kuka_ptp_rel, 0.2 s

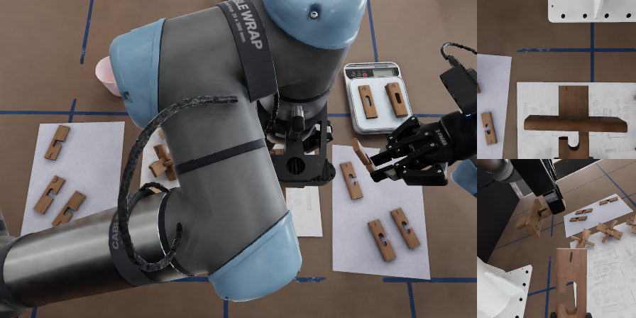R joints 52 -77 90 8 152 38, 370 -258 252, -22 80 -55, 91 -4 -42, 28. L joints -28 -160 -95 -60 -110 110, 376 -86 300, -3 -1 -100, 0 100 -1, 28. Camera 182 -25 809, 34 -1 -94, 0 -100 1

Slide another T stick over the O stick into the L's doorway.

R: PTP_REL {A1 -4.16, A2 4.13, A3 -5.37, A4 16.02, A5 -7.03, A6 -3.71}
R: GRIP(0.4)
L: GRIP(0.4)
